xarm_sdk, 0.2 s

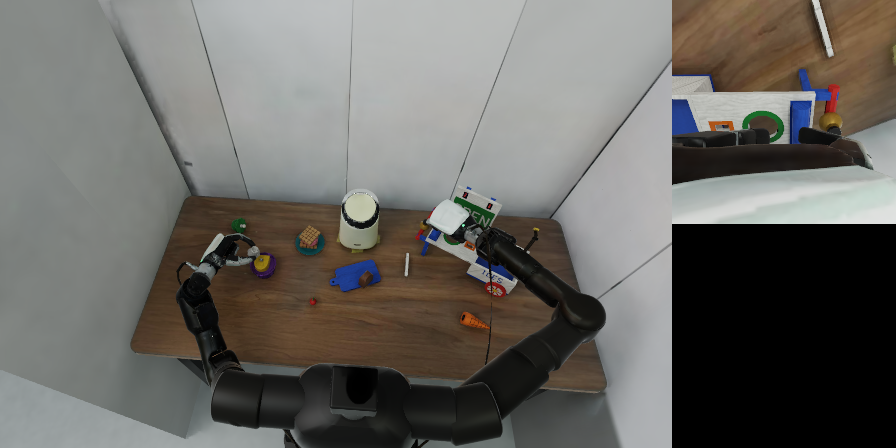R 540 -256 173, 22 -13 -97, 50 87 0, 26, tips -42 132 169, -41 182 164, -32 123 100, -54 126 97, -74 129 93. L 463 320 114, 21 -90 -38, 97 22 0, 35, tips 11 126 180, 13 182 175, 16 127 110, 35 129 106, 53 131 102. Camera -137 25 1165, 57 4 -82, 6 -100 0
right.set_servo_cartesian([539.6, -256.2, 173.5, 179.9, 14.9, 150.2])
right.set_gripper_position(232)
right.move_thumb(-42.1, 131.6, 169.4)
right.move_index(-40.9, 182.4, 163.8)
right.move_middle(-32.2, 122.7, 99.5)
right.move_ring(-54.0, 126.1, 97.3)
right.move_little(-73.6, 128.9, 93.4)
left.set_servo_cartesian([463.1, 320.4, 114.4, 179.3, 67.5, 102.3])
left.set_gripper_position(307)
left.move_thumb(11.1, 125.6, 179.7)
left.move_index(13.2, 182.3, 174.7)
left.move_middle(16.4, 127.0, 109.6)
left.move_ring(34.7, 129.2, 105.9)
left.move_little(52.8, 130.6, 102.2)

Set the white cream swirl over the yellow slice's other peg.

right.set_servo_cartesian([539.6, -256.3, 173.4, 179.9, 14.9, 150.3])
right.set_gripper_position(290)
right.move_thumb(-42.0, 132.1, 169.3)
right.move_index(-40.8, 182.1, 163.7)
right.move_middle(-32.2, 122.7, 99.4)
left.set_servo_cartesian([463.6, 317.1, 107.7, 179.3, 74.2, 103.9])
left.set_gripper_position(0)
left.move_thumb(11.1, 125.5, 179.7)
left.move_index(13.1, 181.8, 174.7)
